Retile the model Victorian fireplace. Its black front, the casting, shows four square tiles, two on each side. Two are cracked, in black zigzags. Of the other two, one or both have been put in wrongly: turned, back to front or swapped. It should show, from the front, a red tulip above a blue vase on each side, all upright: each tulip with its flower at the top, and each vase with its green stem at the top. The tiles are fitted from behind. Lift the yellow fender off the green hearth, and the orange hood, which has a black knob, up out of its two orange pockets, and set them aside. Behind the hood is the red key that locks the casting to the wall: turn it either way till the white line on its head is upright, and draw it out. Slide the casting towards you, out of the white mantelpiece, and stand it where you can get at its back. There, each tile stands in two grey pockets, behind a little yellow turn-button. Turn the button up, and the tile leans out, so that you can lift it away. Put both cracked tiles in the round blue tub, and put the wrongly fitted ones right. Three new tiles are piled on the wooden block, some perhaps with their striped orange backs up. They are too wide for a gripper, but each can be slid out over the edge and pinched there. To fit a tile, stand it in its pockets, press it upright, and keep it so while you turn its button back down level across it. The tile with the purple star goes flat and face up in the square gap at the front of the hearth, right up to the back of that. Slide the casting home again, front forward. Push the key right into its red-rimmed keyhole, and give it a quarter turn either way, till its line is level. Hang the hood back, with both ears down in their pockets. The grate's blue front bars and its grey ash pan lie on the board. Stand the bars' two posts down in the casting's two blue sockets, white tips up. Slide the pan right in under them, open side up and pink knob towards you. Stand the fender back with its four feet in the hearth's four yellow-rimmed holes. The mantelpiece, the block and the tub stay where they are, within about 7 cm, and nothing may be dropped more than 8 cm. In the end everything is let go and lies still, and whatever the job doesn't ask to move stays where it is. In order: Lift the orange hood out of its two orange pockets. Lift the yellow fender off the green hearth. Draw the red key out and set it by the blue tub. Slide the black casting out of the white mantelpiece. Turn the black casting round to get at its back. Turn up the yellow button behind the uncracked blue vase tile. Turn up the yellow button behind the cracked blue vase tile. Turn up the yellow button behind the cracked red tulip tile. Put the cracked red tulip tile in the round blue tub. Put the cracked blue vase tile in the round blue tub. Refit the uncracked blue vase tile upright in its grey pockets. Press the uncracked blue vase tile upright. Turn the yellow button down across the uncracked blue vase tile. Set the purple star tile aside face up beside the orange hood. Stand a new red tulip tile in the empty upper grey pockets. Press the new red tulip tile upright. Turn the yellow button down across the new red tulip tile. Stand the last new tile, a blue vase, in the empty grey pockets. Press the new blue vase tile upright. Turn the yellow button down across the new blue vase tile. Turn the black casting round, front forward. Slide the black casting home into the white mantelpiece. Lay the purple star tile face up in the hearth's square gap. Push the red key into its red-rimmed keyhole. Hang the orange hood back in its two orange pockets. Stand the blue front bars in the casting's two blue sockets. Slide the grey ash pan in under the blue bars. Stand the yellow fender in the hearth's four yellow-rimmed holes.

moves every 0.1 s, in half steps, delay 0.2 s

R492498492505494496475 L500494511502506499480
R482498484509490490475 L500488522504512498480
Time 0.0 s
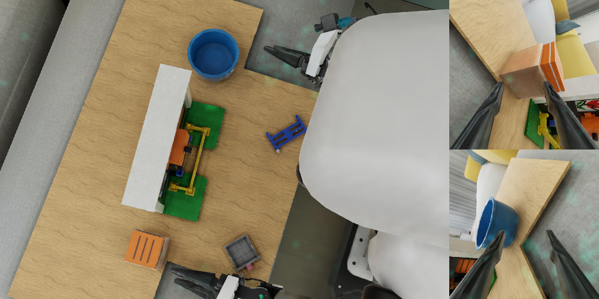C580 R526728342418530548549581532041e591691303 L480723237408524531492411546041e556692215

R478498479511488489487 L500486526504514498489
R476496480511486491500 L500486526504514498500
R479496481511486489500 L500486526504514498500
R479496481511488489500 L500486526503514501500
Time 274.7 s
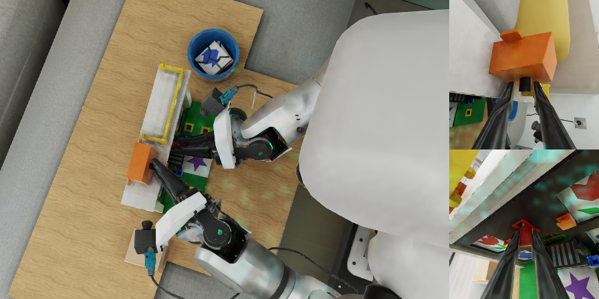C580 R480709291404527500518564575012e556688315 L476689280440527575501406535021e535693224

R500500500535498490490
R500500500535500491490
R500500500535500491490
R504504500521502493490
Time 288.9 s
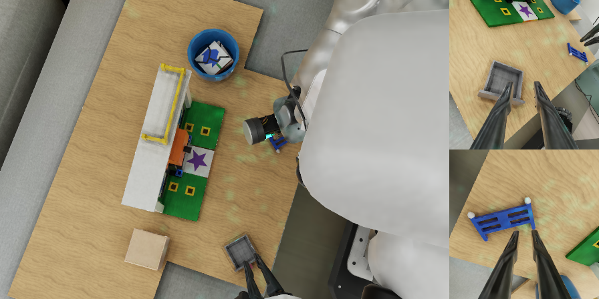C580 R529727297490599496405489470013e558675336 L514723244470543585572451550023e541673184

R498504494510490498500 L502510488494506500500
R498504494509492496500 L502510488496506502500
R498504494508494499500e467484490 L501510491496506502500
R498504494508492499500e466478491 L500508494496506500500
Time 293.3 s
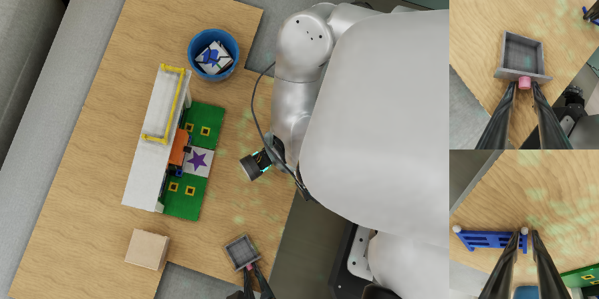C580 R528735293496598517413505451013e535666321 L514734241482552584579457543018e539677187

R500502504
hold
hold
hold
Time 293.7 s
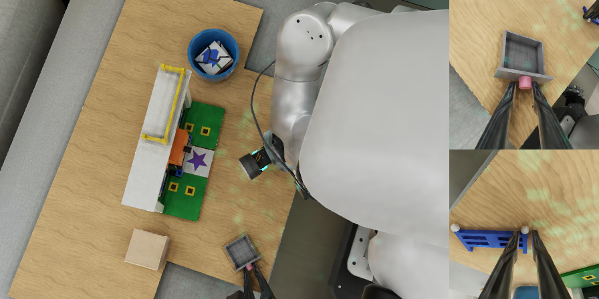C580 R528735294496598517413505451013e535665321 L513734241482552584579457543018e539677187

hold
R500502500500500500486
R500502500500500500486
R502500499500500500495
R502500499500500500495
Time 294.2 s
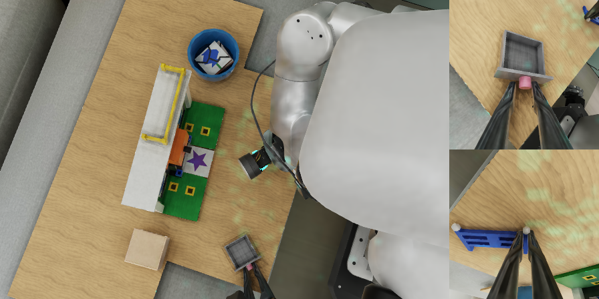C580 R528735294496598517413505451006e535665322 L513734241482552584579457543018e539677187

R500500500500500500495
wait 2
R500490500
R500478500498502501495
R489474500489512509495
R481478501480522515495
R479482502479526518495
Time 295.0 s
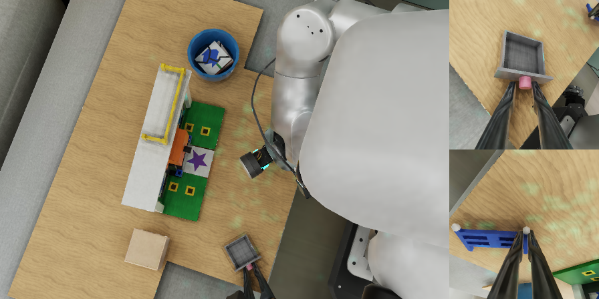C580 R528733294495599515412503452005e536664323 L513734241482552584579457543018e539677187

R478484500479526518495
R480484500477526516495
R481484501477526516495
R483484501477526516495
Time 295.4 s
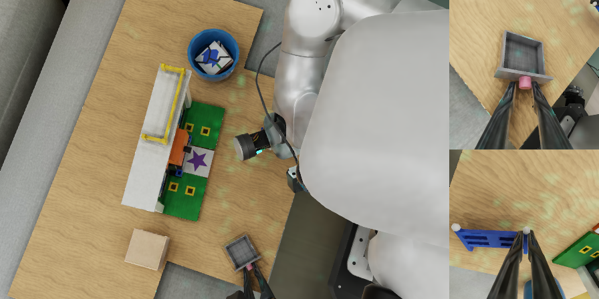C580 R523729294484599501406485471005e539662330 L513734241482552584579457543018e539677187

R483484501477526516495
R483486501477526516495
R481486501477526516495
R481486501478526516495
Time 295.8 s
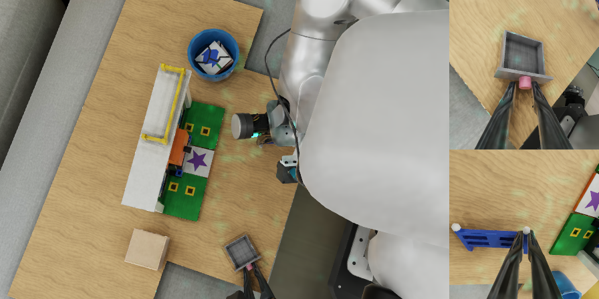C580 R520726294472596490405472490005e543662335 L513734241482552584579457543018e539677187

R483486501479526518495
R483486501477526518495
R483488501477526516495
R481488501477526516495
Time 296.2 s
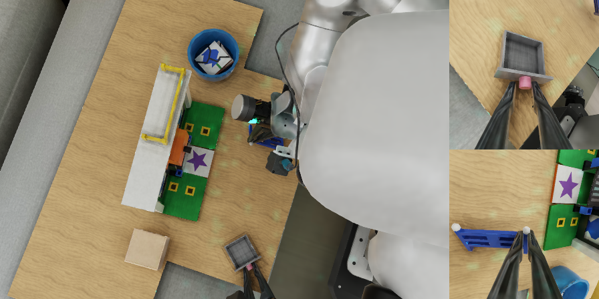C580 R515722295455587481411458518005e547663338 L513734241482552584579457543018e539677187

R481490501477526516495
R482492503477526516495
R482492503478526516495
R482494503478526516495
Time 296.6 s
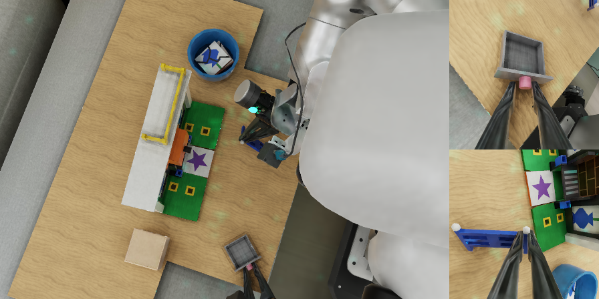C580 R511720295441577476422453542005e551665340 L513734241482552584579457543018e539677187

R482496503477526516495
R482498503478528516495e527534493
R481498501478526516495e529538488
R483498501477526516495
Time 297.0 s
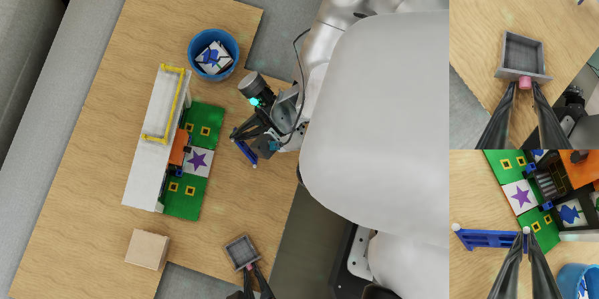C580 R506718296427564477439453564005e555670339 L513734241482552584579457543018e539677187

R481498501477528516495
R481502501476526515495
R483502501477526516495e527540471
R484502503478528516495e531544465
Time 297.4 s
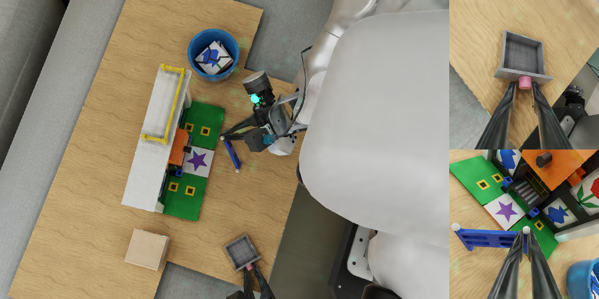C580 R502717296417552482457458580005e559675337 L513734241482552584579457543018e539677187

R484504503476528515495
R481502501477526516495
R483504501478526516495
R483504501477528516495e521534448
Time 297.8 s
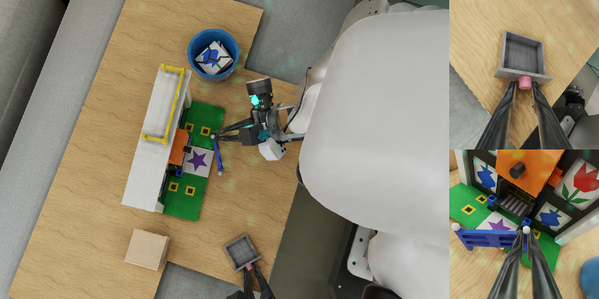C580 R498717296407537493481470594005e564684329 L513734241482552584579457543018e539677187

R484504503478526514495e522532443
R493506503485516506495
R492502501488514507495
R487502501485518511495
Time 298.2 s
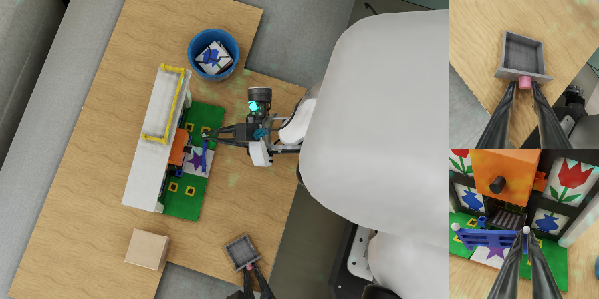C580 R494717297404526504500483599005e566689320 L513734241482552584579457543018e539677187

R489502500485518511495e508514451
R490502502490512507495e508512457
R493506503493510503495
R492502501494508502495
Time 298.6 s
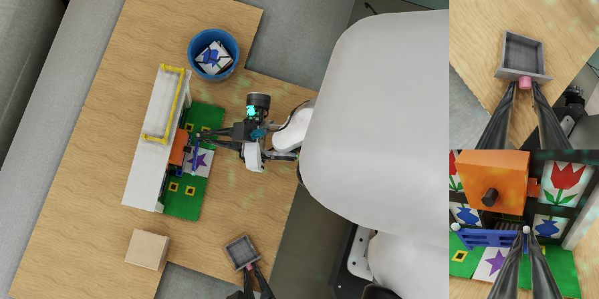C580 R492717297403519513512494599005e567692313 L513734241482552584579457543018e539677187

R492502501493506503495
R493500503495506504495
R492500501497506503495
R494498500e500502480
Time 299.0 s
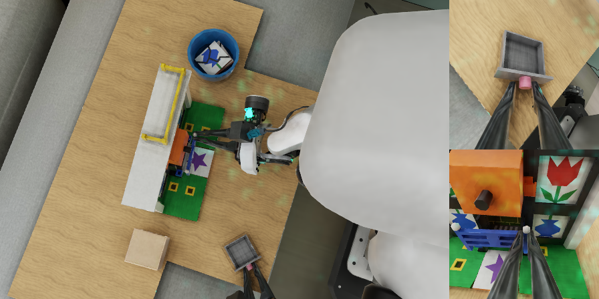C580 R490718297403518517517498599005e566692309 L513734241482552584579457543018e539677187

R494498502e504502483
R497504503
R494502502
R494500500
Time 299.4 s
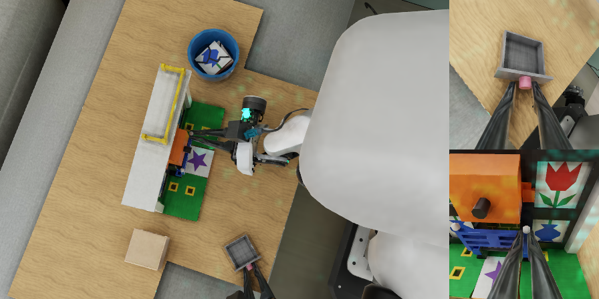C580 R489717298403516519519500598005e566693306 L513734241482552584579457543018e539677187

R494500500
R494500502
R493498503
R492498501
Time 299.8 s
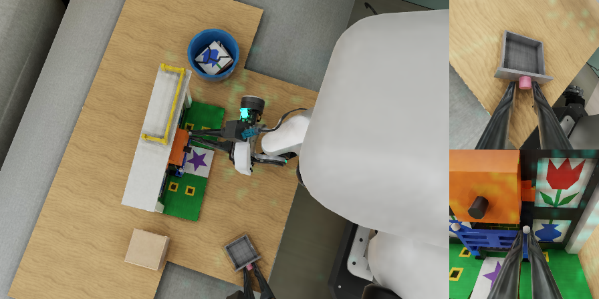C580 R488718298403517519519499598005e565692305 L513734241482552584579457543018e539677187

R494500500
R494500500498500501495
R494498502
hold
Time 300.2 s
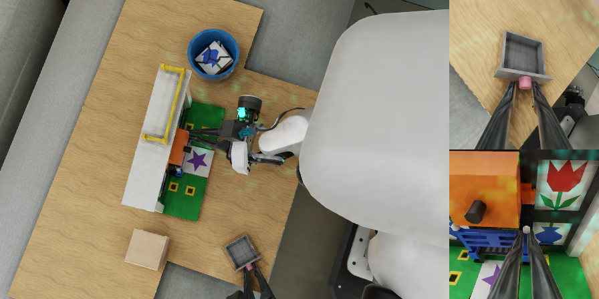C580 R487718298403517519519499598005e564692305 L513734241482552584579457543018e539677187

hold
hold
R500502500499502498495
R502504499502502495495
R502504499
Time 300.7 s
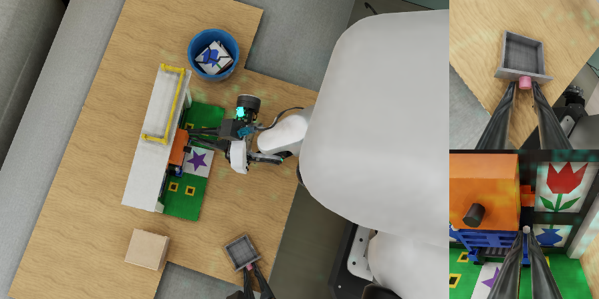C580 R486718298403517519519500598005e563692305 L513734241482552584579457543018e539677187

R499504498
R500506500
R500504500
R500504500
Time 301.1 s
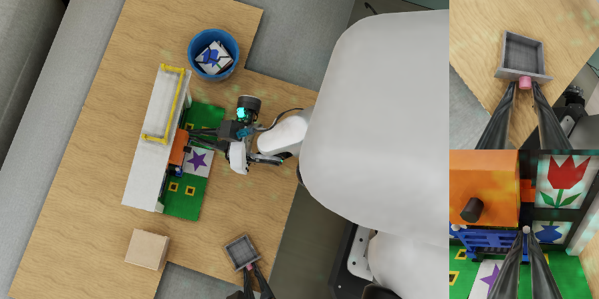C580 R487719298404519520520499598005e563692305 L513734241482552584579457543018e539677187

R499506498
R500506500
R500506500
R500506500
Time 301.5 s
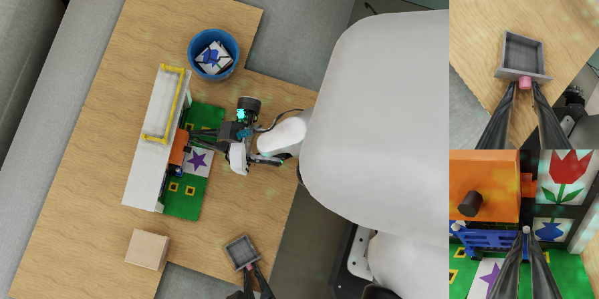C580 R487720298404519520520499598005e563692304 L513734241482552584579457543018e539677187

R500506500
hold
hold
hold
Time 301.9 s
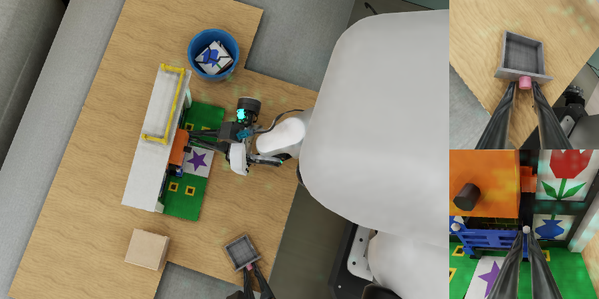C580 R487721298404518520520499598005e562692304 L513734241482552584579457543018e539677187

hold
hold
R500500500500500500514 L500500500500500500482
R500500500500500500512 L500500500500500500482
R500500500500500500509 L500500500500500500491
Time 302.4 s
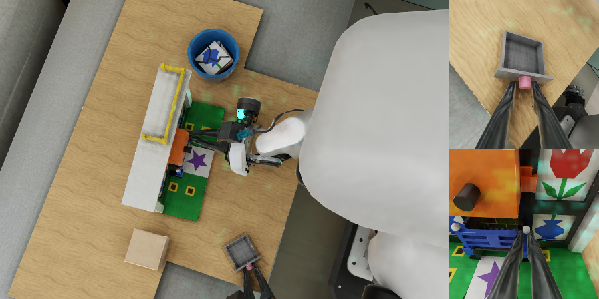C580 R487721298404518520520499598006e562692304 L513734241482552584579457543014e539677187

L500500500500500500491
L500500500500500500491
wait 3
R510498498 L499488503
R522496495 L499476503
R526492495499500498500 L496482510500494500491
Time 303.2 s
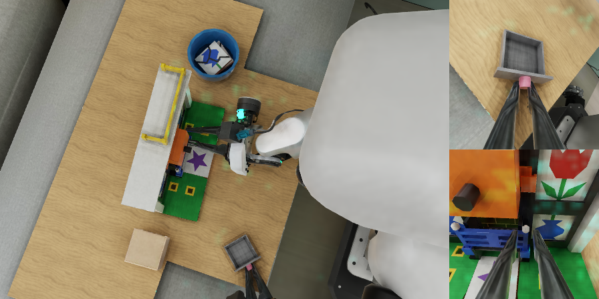C580 R487721298404518520520499598016e563692304 L513733241482552584579457543010e539677187

R523488497498500496500 L493492520500488500491
R512482503498500494500 L494494526500486500491
R505476507496498491500 L493496529500486500491
R502472506496498491500 L493498529502486499491
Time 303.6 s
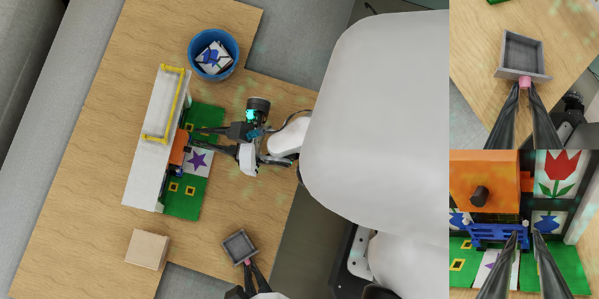C580 R491718298404521520520500598016e568693306 L512731244477552582577458548010e539676186

R502474506497498493500e516502497 L492496527502488499491
R500474506495498493500e518504490 L492496527503488501491
R504476509494502492500 L490496528501486502491
R501472508497500493500 L491496530500486500491
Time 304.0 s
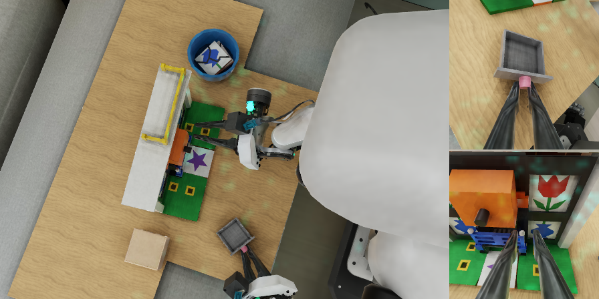C580 R491713299405528517519501598016e570693309 L511730249469552579572458556010e541679189

R501474508497500493500 L492496527502486499491
R499472509496500495500e505502496 L492496527503486501491
R499472509495500493500e505502491 L490496528501486502491
R503474507494500492500 L490496528500486500491
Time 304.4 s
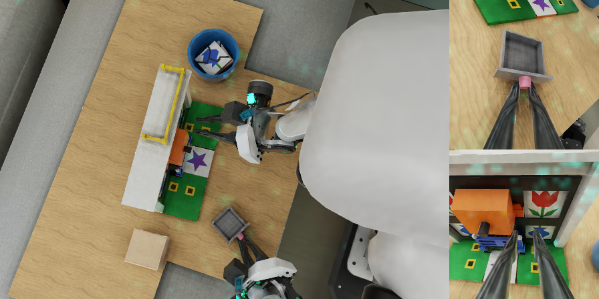C580 R491708300407534516518504598016e571693310 L509730255461552576565458563010e542683192

R500472506497498493500 L492496527502488499491
R499472509497498493500 L495498528502488499491
R499470509497500493500e496500495 L495498528500486500491
R499470509497500493500e494500492 L495498528500486500491
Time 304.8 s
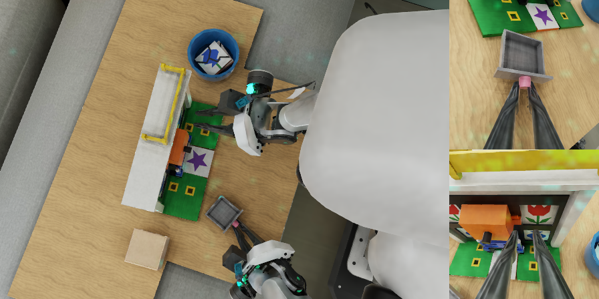C580 R492703302410541514518506598016e571693310 L507730260453552571558458569010e544686197

R500474506495500493500 L494498526502488499491
R499472509496500495500 L494500526502488499491
R498472510498500494500 L492500527500488500491
R498472510497498493500 L493498529500486500491
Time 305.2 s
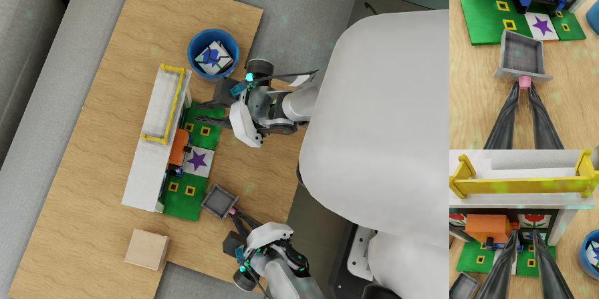C580 R492697303413547512518508598016e569693310 L506729266446552566551457575010e545689202

R499472509497498493500 L494498526500486500491
R498472510497500493500 L494500526500488500491
R497472512497500493500 L494500526500488500491
R494472516497500493500 L494498526502488499491
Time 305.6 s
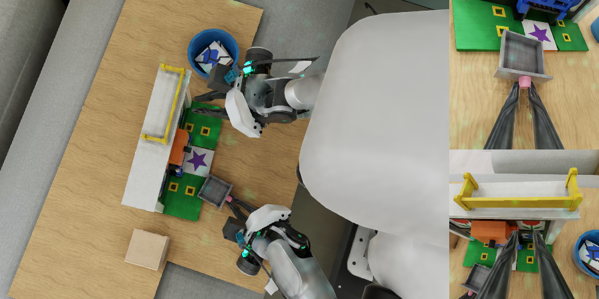C580 R492693305415552510518510598016e566692311 L505729271440552561544458579010e546692208

R494474516500502494500 L494498526503488501491
R490478517501502493500e476490504 L492500527501488502491e515506541
R489482520501502493500 L494502526500488500491e515506541
R492490512 L497502514501492497491
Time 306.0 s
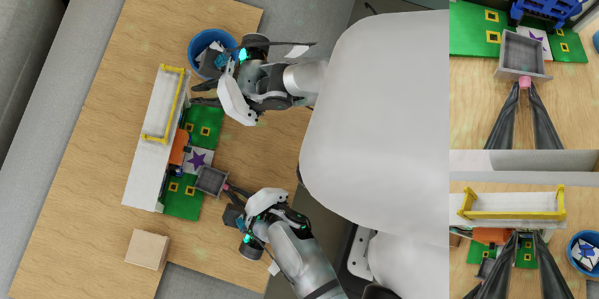C580 R491687308420559509519510598016e560690314 L503729277434552555536458583010e547693216

R491496510501502497500 L497500512500492500491
R489500515502502495500 L494502516500490500491
R489498515 L494500518500492500491
R491500515503502497500 L495500513500494500491
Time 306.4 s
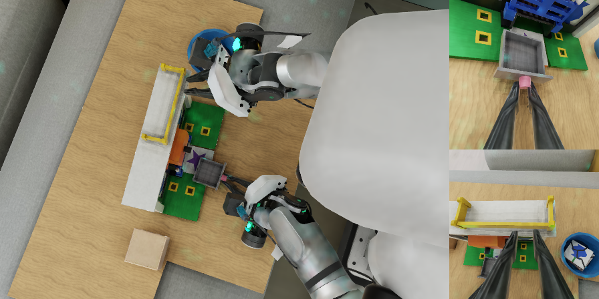C580 R489685311422562511520509598016e557688314 L502730281431552550530458585010e549694222

R490502513 L495502515500494500491
R490502513504502498500 L497502512500494500491
R492502512 L496500510500494500491
R497500508e496494510 L495500504e498500510
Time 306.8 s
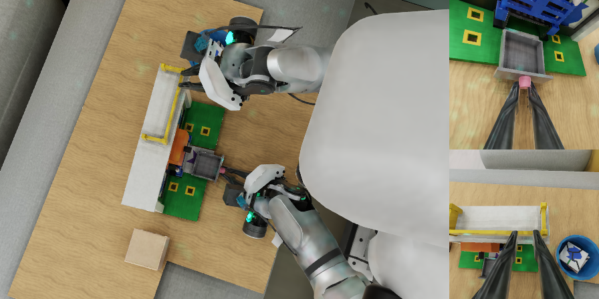C580 R487686313424564512521507597016e555687315 L502730284429552547526458587010e548694227

R496500506504502498500 L495502504
R494500507 L493504505
R496500506e497498503 L495500504e493500503
R496500506 L494500502503498501491
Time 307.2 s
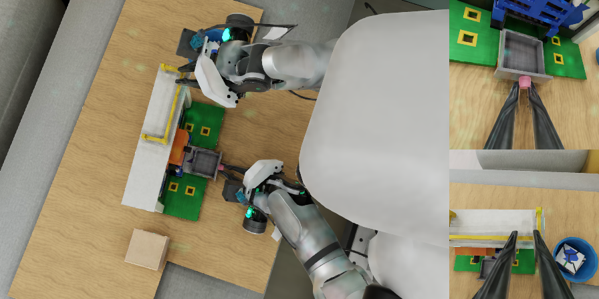C580 R486686315424564514522505597016e554686317 L501731285428552545524458587010e548694229

R495500509502502499500 L494502502
R495502509 L495502504500498500491
R496500506e497498503 L496500502e491500504
R498500505 L496500502
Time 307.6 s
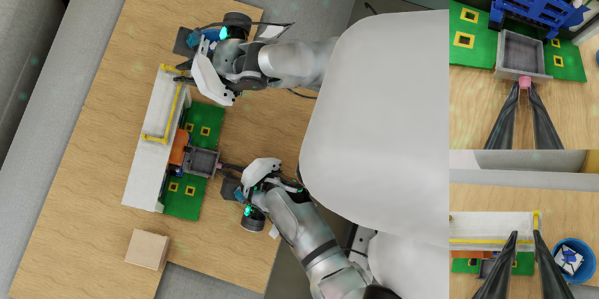C580 R485686316425564515523504597016e554686317 L500731286427552545524458587010e547694230

R498500505502500499500 L496502502
R496500506
R495500504502502499500
R496500506
